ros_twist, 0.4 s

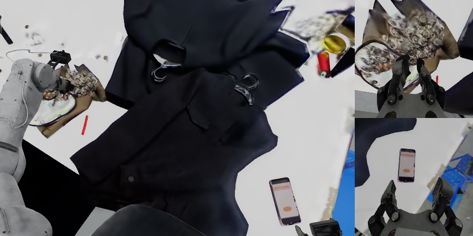R 378 -386 114, 66 40 -64, 61 -78 15, 99. L 425 630 49, 29 8 -95, 26 -97 0, 17. Camera 189 1 1012, 32 17 -93, 47 -88 0

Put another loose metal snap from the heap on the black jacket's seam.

right_twist: {linear: {x: 0.000, y: 0.000, z: 0.000}, angular: {x: 0.00, y: 0.00, z: 0.00}}
right_gripper: {position: 0.100}
left_twist: {linear: {x: -0.028, y: -0.234, z: 0.078}, angular: {x: 0.00, y: -0.02, z: -0.29}}
left_gripper: {position: 0.000}
